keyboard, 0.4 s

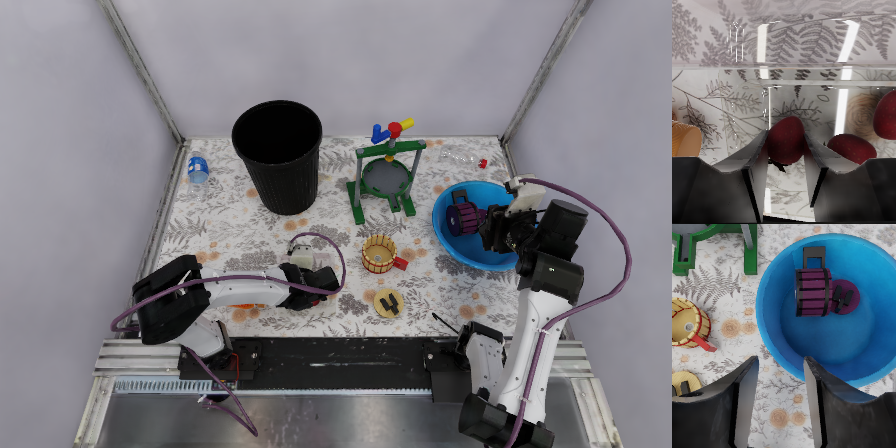R 334 685 402, -14 51 85, 99 0 17, 39. L -119 938 332, -16 85 50, 99 16 3, 27. Camera 961, -1 86 51, 100 1 0

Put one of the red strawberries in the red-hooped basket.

L> d42 r58 s3 i1 e2 l1 x4
